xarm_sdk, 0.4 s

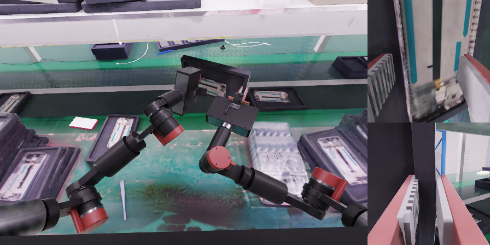R 579 -202 229, 85 -50 15, -51 -86 1, 11. L 646 -56 215, 80 -47 -37, -32 20 -93, 43. Base. Head 0 50. Camera 106 1 628, 65 1 -76, -2 -100 -3
right.set_servo_cartesian([578.6, -202.2, 228.7, 2.2, -81.6, 147.4])
right.set_gripper_position(130)
left.set_servo_cartesian([646.1, -55.9, 215.1, -111.8, 0.7, -120.4])
left.set_gripper_position(523)
base.move(0.0, 0.0, 0.0)
head.move(0.0, 49.9)

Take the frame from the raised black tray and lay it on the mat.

right.set_servo_cartesian([571.3, -199.1, 222.1, 5.3, -77.0, 143.9])
right.set_gripper_position(48)
left.set_servo_cartesian([645.6, -55.8, 213.5, -112.0, 0.7, -120.5])
left.set_gripper_position(504)
